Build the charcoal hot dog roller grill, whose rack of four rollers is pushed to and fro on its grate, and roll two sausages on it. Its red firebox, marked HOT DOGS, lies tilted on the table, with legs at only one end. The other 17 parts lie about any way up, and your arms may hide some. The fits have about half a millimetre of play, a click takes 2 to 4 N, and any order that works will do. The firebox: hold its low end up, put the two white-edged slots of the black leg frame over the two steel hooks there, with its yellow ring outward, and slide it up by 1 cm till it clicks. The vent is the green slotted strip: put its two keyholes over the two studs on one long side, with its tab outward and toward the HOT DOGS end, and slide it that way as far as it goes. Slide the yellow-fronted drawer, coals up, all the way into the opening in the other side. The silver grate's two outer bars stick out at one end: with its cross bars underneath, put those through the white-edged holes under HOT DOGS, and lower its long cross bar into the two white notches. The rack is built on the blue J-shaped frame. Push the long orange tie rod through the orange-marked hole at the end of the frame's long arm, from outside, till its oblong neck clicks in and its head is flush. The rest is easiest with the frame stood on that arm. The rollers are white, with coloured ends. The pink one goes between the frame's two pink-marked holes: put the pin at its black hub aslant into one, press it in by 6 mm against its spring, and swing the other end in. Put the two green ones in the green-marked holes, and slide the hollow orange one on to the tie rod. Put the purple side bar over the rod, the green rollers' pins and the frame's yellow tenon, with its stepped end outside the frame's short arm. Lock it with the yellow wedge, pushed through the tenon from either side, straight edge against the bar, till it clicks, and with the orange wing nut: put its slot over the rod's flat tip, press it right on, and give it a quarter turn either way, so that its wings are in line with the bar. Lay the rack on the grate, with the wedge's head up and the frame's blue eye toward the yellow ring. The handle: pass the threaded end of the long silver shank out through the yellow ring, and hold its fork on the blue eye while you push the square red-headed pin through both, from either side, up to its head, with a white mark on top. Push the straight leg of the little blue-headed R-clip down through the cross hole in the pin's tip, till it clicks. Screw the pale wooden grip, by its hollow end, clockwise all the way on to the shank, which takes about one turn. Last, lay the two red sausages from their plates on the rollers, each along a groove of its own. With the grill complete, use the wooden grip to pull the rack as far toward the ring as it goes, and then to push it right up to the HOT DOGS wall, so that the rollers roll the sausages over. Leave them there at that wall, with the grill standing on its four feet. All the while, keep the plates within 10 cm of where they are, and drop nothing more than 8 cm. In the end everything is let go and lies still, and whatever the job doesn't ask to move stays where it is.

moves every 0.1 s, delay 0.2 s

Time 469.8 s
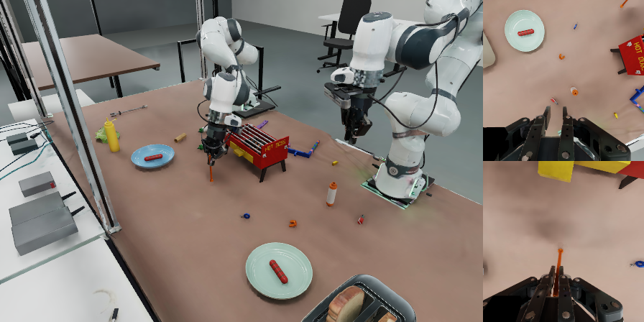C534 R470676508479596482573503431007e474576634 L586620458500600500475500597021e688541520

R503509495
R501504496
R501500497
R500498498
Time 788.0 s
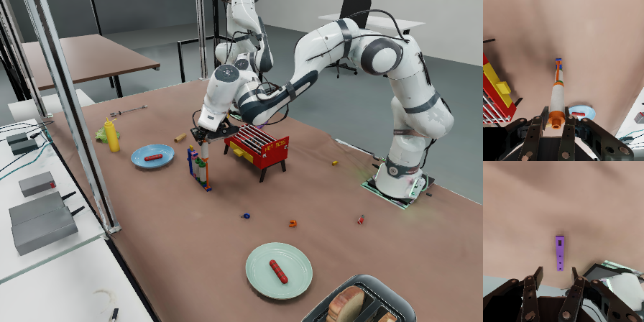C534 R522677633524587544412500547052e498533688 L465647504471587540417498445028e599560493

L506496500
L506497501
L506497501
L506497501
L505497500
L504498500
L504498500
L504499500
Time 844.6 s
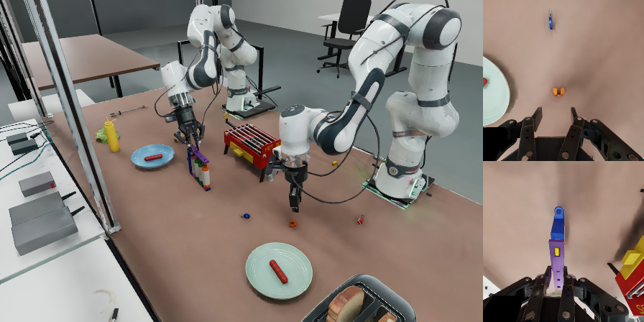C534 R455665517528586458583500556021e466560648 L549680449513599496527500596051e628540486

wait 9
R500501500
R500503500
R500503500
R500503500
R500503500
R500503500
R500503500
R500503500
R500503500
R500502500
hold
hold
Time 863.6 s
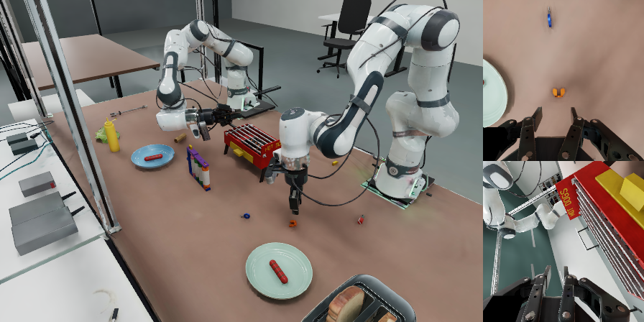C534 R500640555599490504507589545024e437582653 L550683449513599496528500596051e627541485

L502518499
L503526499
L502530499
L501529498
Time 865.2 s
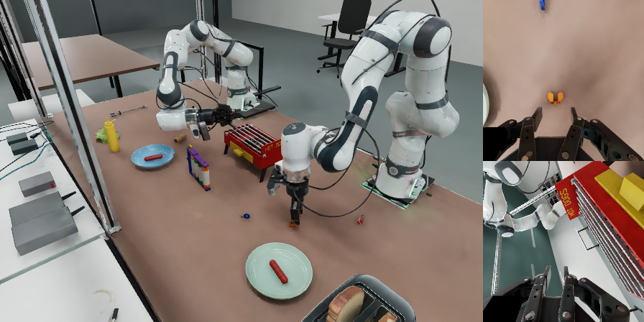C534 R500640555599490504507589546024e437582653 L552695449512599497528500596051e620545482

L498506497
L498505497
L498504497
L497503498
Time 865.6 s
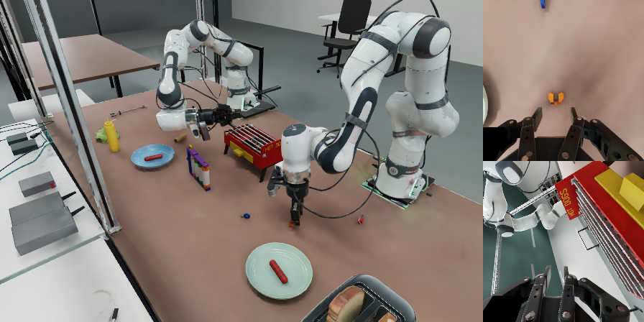C534 R500640555599490504507589546024e437582653 L552696449512599497528500596051e620545481

L497501499
L496500500
L496499500
L496499500
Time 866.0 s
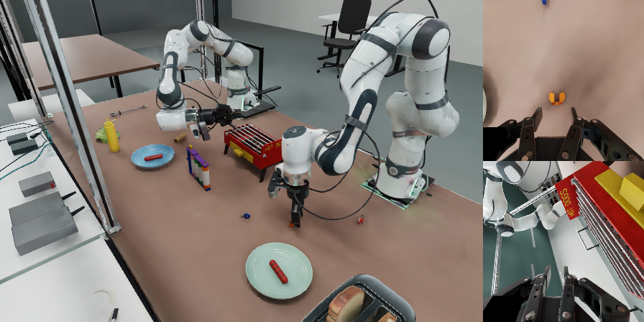C534 R500640555599490504507589546024e437582653 L552697448512599497528500596051e619546481

L496499500
L496499500
L497499500
hold
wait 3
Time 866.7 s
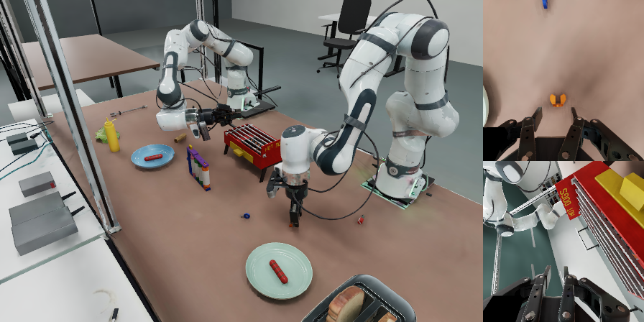C534 R500640555599490504507589546024e437582653 L551697448512599496528500596051e619546481

L501500501
L501501501
L501501501
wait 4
L501502500
L502503500
L502503500
L501502500
hold
hold
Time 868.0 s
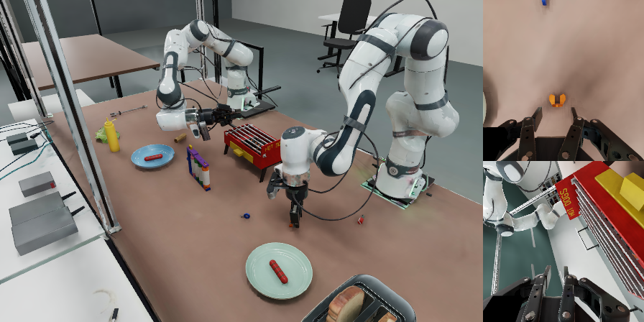C534 R500640555599490504507589545024e437582653 L552698448513599496528500596051e618546481

hold
L500502500
L500504500
L500504500
L499503500
L499502499
L498501499
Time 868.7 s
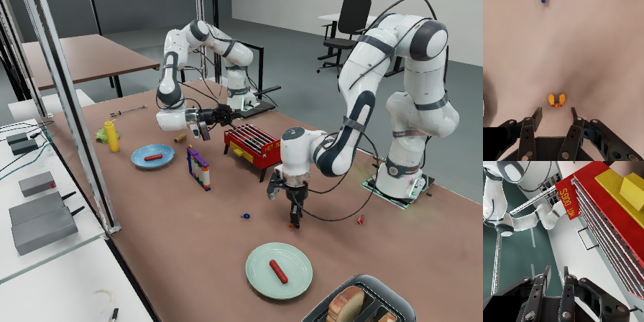C534 R500640555599490504507589545024e437582653 L552699449513599497528500596051e618547480

hold
hold
hold
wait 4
L501502500
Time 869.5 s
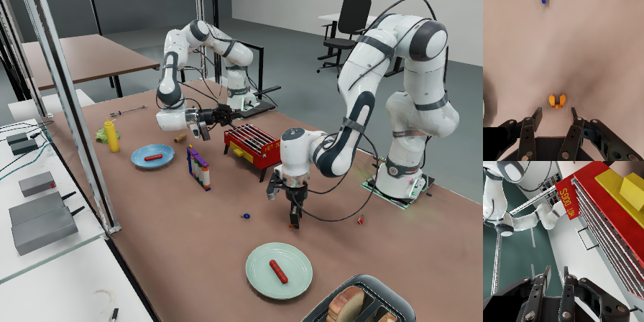C534 R500640555599490504507589545024e437582653 L552699448513599496528500596051e618547480

L501504500
L501503500
L501503501
hold
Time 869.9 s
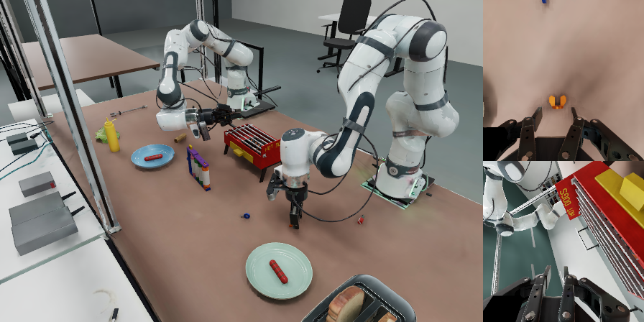C534 R500640555599490504507589545024e437582653 L551699448513599496528500596051e617547480

hold
hold
hold
hold
L501501500
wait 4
L501500500500500500460
L501500500500500500460
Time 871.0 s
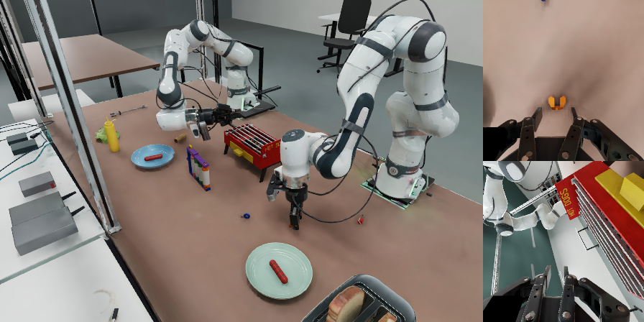C534 R500640555599490504507589545024e437582653 L552700448513599496528500596051e617548480

L501500500500500500460
L501500500500500500466
L501500500501500500480
L501500500501500500480
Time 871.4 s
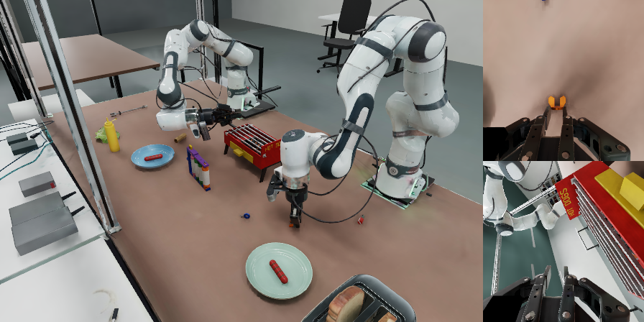C534 R500640555599490504507589546024e437582653 L552700448513599496528500596021e617548480

L501500500501500500480
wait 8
L500500502
L500500502
L500500503
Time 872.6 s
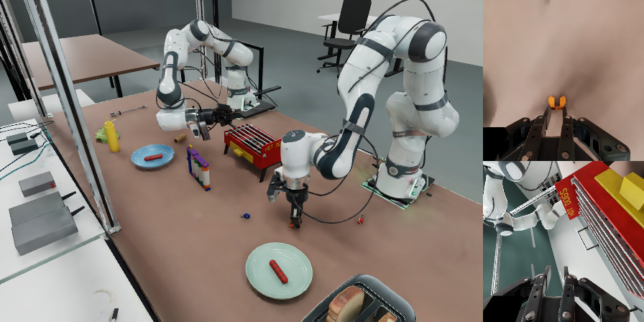C534 R500640555599490504507589546024e437582653 L552700448513599496528500596021e617548480

L500500503
L500500503
L500500502
L500500502
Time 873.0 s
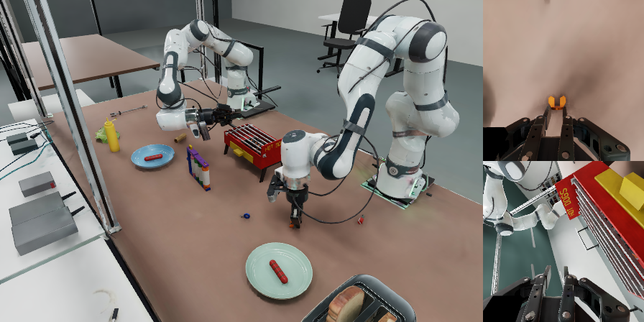C534 R500640555599490504507589546024e437582653 L552700448512599497528499596021e617547479

L500500502
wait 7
R501493502501500499500 L499488501
R503486504503499499500 L498475501499499500490
R502484503 L492462505499497501490
R501484502502500499500 L485451507498496502490
R499487501 L485455506498496503490
R498494500 L482455511498494503490
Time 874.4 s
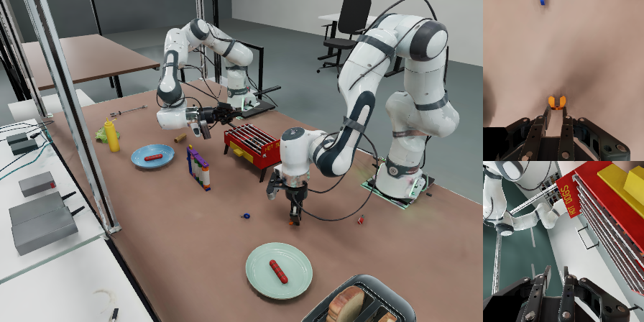C534 R501638556599490505506588546024e437581653 L551697450513599498527499596021e619546481

R498500498501501498500 L480457515498492503490
R498505497500501498500 L477458519498491504490
R497507497 L474456522498491504490
R497510496 L474455524499491504490
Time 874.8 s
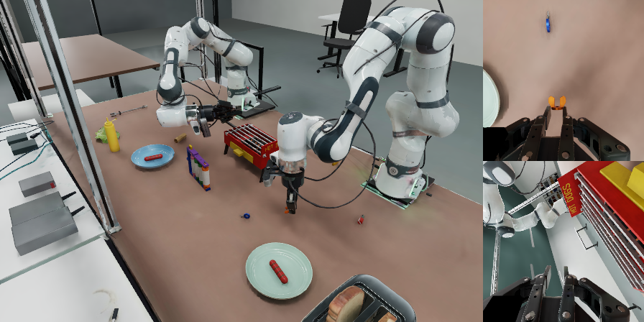C534 R501637556599491505505589546024e438579654 L546686453510599498523500597021e624542484

R497512496499501498500 L475454524499491504490
R498511496 L482464517499493503490
R498509496 L484464517499493503490
R499508496498501498500 L484463520500492504490
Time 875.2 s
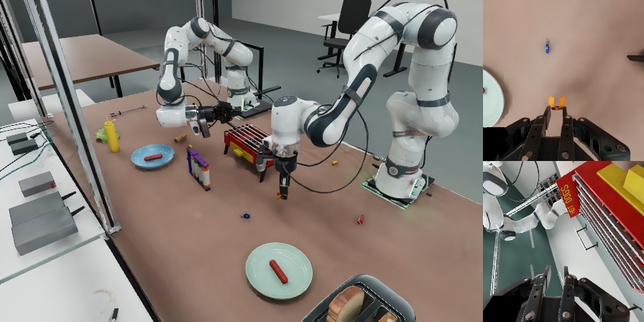C534 R501638556600492505505588547024e438579654 L539676460506600499517500599021e628540488

R499507496498501498500 L482459524500491504490
R499507497498501498500 L486465519500493503490
R499506497498500497500 L487463521500493503490
R499506497498500497500 L487461523500492503490
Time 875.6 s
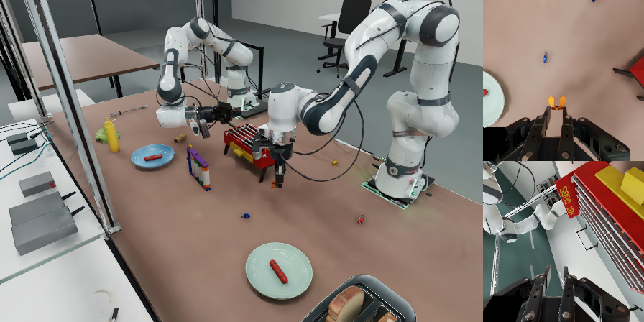C534 R501638556600492504505588547024e438579654 L534667466503600500512499599021e631538491

R499506497498500497500 L485458526501492504490
R499506497498500497500 L488464521500493503490
R499506497498500497500 L489463522501493503490
R499506497498500497500 L491462524501493503490
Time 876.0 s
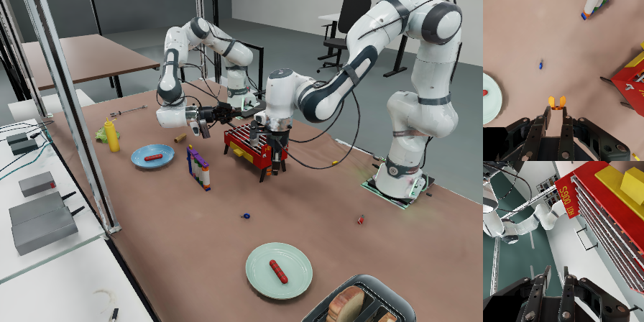C534 R501639556600492504505588547024e438580654 L530659473500600502507498600021e634537494

R499505497 L490458528502492504490
R499503496 L492465522501494503490
R499500496 L493464524501494503490
R498497496 L494463526502493503490
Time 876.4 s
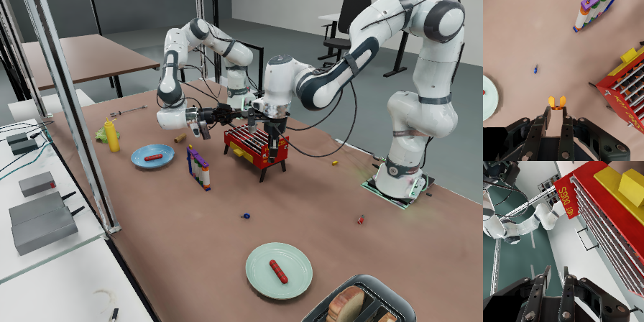C534 R501640556599490504507589546024e437581654 L527650481498600505502495600021e637536496

R498496497 L493460530503492503490
R498495498 L495466523502494502490
R498495498 L494469527502494503490
R499496499 L494473532503493503490
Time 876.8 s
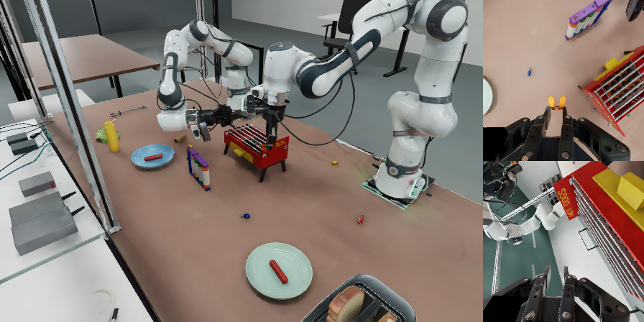C534 R501641556599489504508589546024e437582653 L526642489495600508499492600021e641535498

R499496499 L493475536504493503490
R499496499 L493481541505492503490
R499496499 L493485544505492503490
R499496499 L492490545506492503490
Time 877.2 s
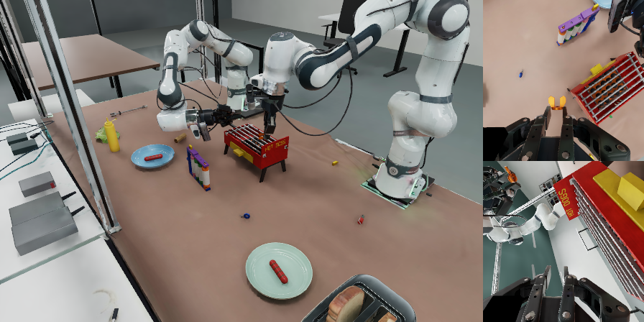C534 R501641556599489504508589545024e437582653 L524637499492599512495487599021e643534500

R499496498 L491494546506491503490
R499497498 L491497546506491504490
R499498499 L492500546506490503490
L494502532504492503490
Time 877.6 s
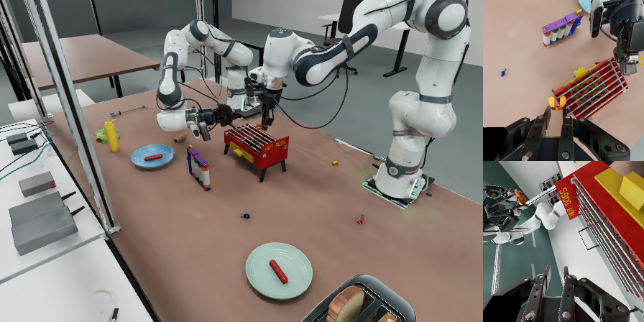C534 R501640556599489504508589545024e437582653 L522635513490598519490480597021e644534502

L495503532504492502490
L495504534505491502490
L494505541506490502490
L495504532504491502490
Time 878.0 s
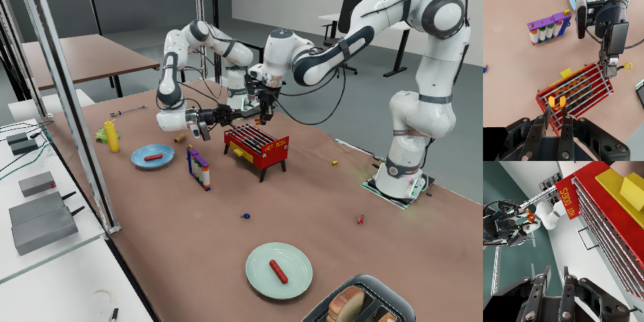C534 R501640556599489505507589545024e437582653 L522636525488596524485474595021e644534503

L496505534505491501490
L497504535505491501490
L497504537506490501490
L497503527504492501490
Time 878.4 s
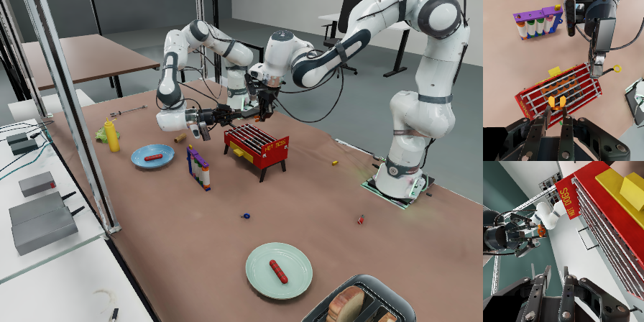C534 R500640556599489505507589545024e437582653 L522637537486595529479469593021e643535504

L498502523503493501490
L498501519503493501490
L498501519503493501490
L498501518503493501490
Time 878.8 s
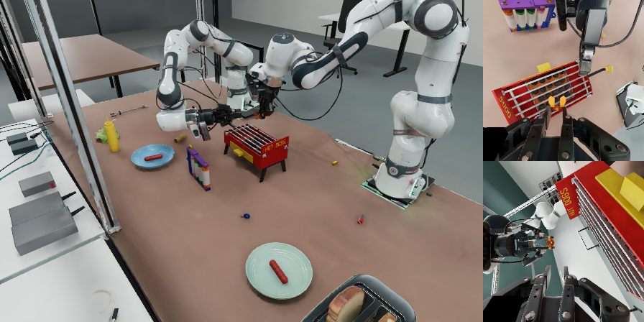C534 R500640556599489505507589545024e437582653 L522639546484593533475464590021e643535505

L498501516502494501490
L498501513501494501490
L498500511501494501490
L498500510501494501490
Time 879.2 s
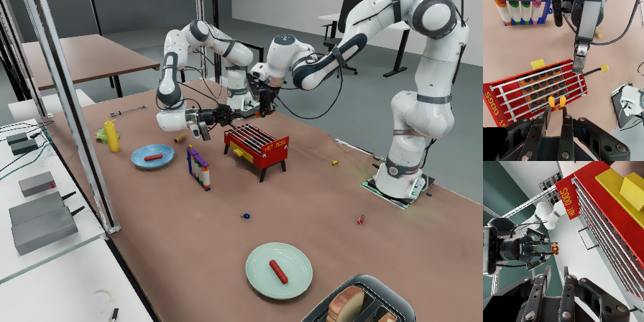C534 R500640556599489505508589545024e437582653 L523639551483592535472461588021e643535506

L498500510502495500490
L497500509502495500490
L496499507501495501490
L496499504500496501490
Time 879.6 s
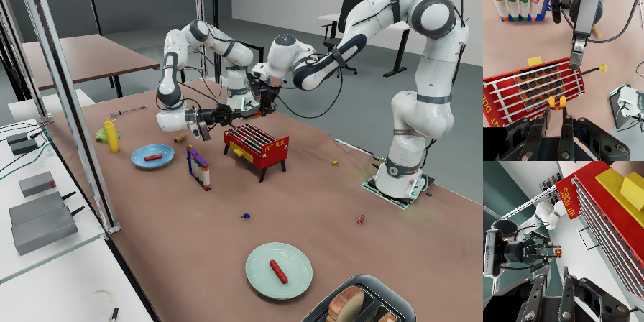C534 R500640555599489504508589545024e437582653 L523640554483592536469460586021e642535506

L496499503500496501490
L496499502500497501490
L496498501500497501490
L496498501500497501490
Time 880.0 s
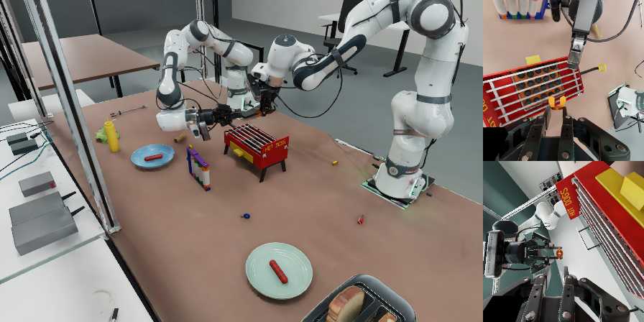C534 R500640555599489504508589545024e437582653 L523640555483591537468460586021e642535506

L496498501500497501490
L496498501500497501490
L496498501500497501490
L496498501500497501490
L497499501
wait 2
L499501498
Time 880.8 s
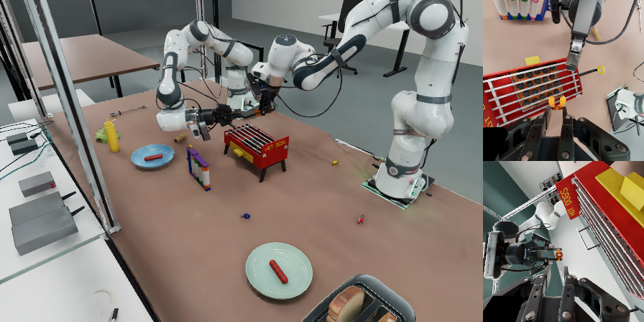C534 R500640555599489504508589545024e437582653 L523640556482591537467459585021e642535507

L499501498
L500501498
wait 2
R508498501
R516497501500500501500
R516497502
R521497503
R522498503500500503500
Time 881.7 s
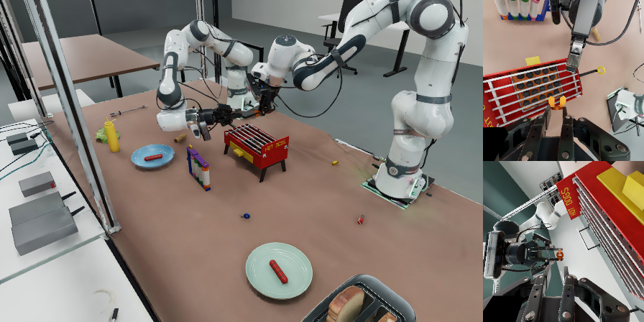C534 R501639555599489505508589545024e438582653 L522640555481591537466459585021e642535507

R521499503500501503500
R520500502499502503500
R518500502499502502500
R516500502
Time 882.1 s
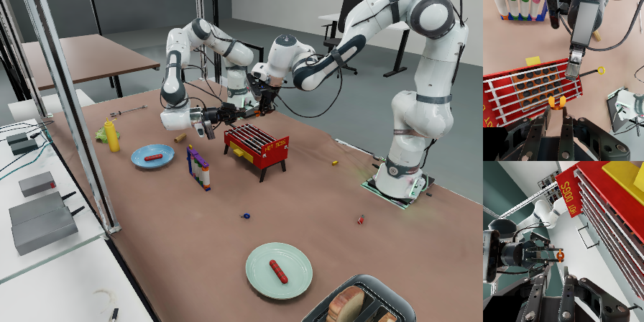C534 R506638556599489506507589546024e439580652 L522640555481591537466459585021e642535507

R513501502
R513502502
R513502501
R513502501498502502500
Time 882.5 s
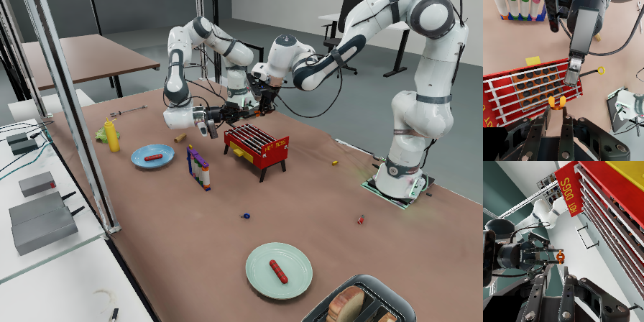C534 R509637556599490506506588547024e440578652 L522640555481591537466459585021e642535507

R512502501498502502500
R510502501498502502500
R508501501498502502500
R507502501498502501500
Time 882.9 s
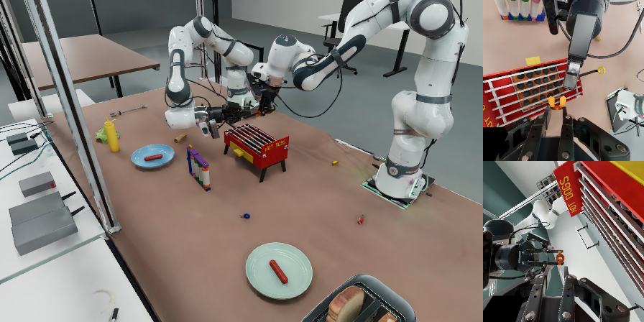C534 R511638556599490506506588547024e441578652 L522640555481591537466459585021e642535507

R507502501498501501500
R507502501498501501500
R507502501498501501500
R506502501498502501500
R506502501498502501500
R506502501498502501500
R506502501498502501500
R506502501498502501500
R505501502
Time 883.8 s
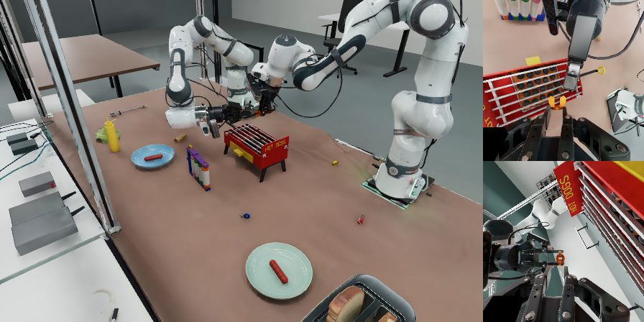C534 R511637556599490506506588547024e441577652 L522640555481591536466459585021e642535507

R503500502
R500499502
R498499501
R498499500
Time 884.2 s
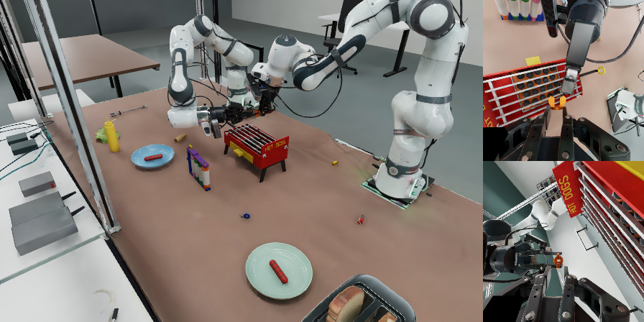C534 R513638556600491505505589546024e441577652 L522640555481591536466459585021e642535507

R498499500
hold
hold
hold
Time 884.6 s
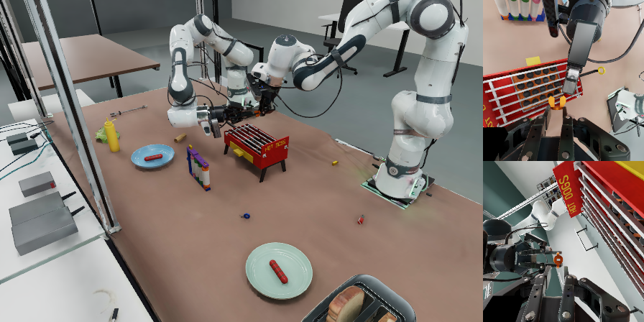C534 R513638556600492504506589546024e441576653 L522640555481591536466459585021e642535507

hold
R501500499
R502500499
R502500499
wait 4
R502501499
R504501499
R504501499
R503501499
R502501499
hold
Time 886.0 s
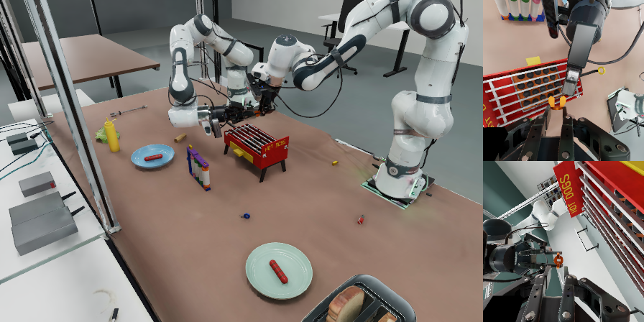C534 R514638556600491504506589546024e441576653 L523640555481591536466459585021e642535507

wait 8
R502500499
R503500499
R503500500
R502500500
hold
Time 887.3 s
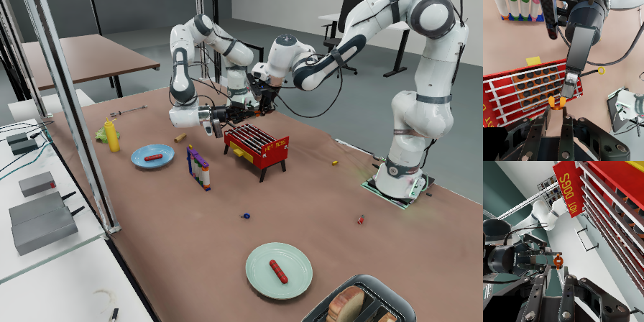C534 R515638556600491504506589545024e441576653 L523640555481591536466459585021e642535507

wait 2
R502500501
R504500501
R504500501
R503499501
R502499501
hold
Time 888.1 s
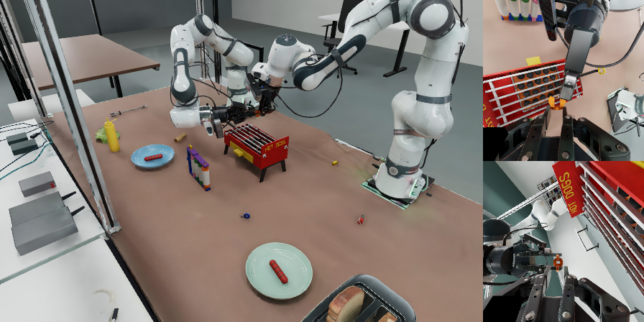C534 R516638556600491504506589545024e442576652 L523640555481591536466459585021e642535507

hold
R502499501
R502499501
R502499501
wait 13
R499500501500499500476
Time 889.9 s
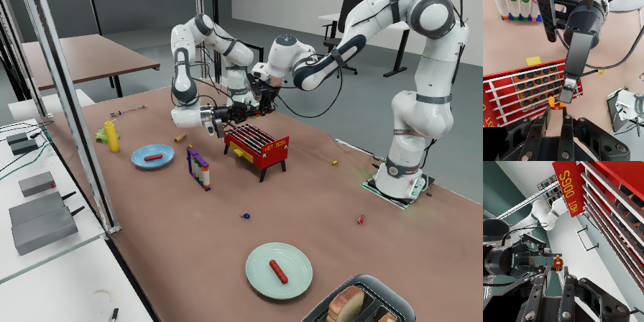C534 R517638556600491504506589545024e442576652 L523640555481591536466459585021e642535507

R499500501500499500476
R499500501500499500478
R499500501500499500492
hold
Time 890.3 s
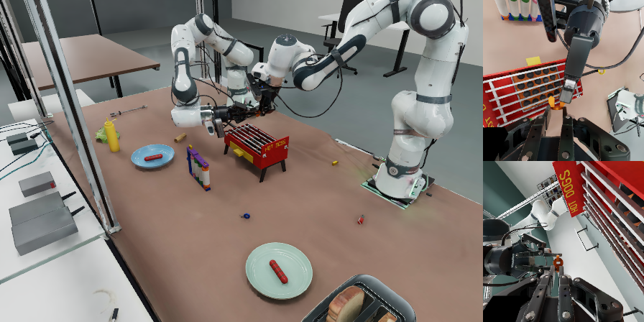C534 R517638556600491504506589545006e442575652 L523640555481591536466459585021e642535507

hold
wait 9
L500500500500500500514
L500500500500500500514
L500500500500500500514
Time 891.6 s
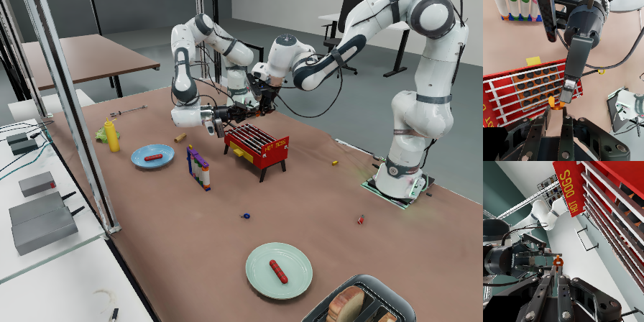C534 R517638556600491504506589545004e442575652 L523640555481591536466459585021e642535507

L500500500500500500507
R499502497
R500502497
R500502498
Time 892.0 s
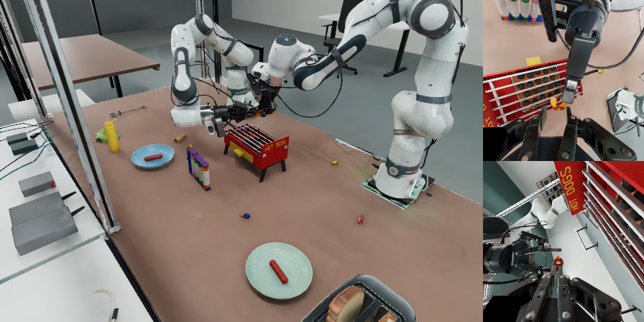C534 R517637557599491506505589545004e442575652 L523640555481591536466459585034e642535507

R501502498
R501502498
R501502498
R501502498
R501502498
R501502498
R501502498
R501502498
R501502498
R501501498
R501501498
R501501498
R501501498
R501501498
R501501498
R501501498
hold
